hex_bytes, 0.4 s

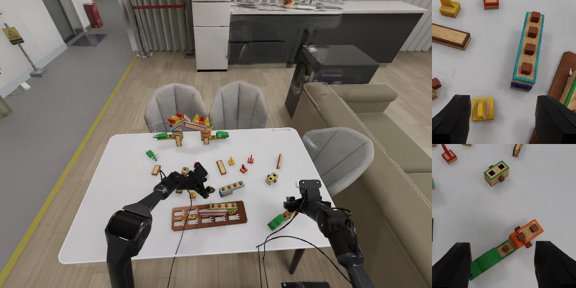R 310 675 353, 1 74 67, 100 -1 1, 50. L -36 801 495, 59 71 37, 54 0 -84, 53. Camera 907, 0 72 69, 100 0 0

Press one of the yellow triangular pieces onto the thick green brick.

8008008008008008005EE7217818F787C80A7795B6
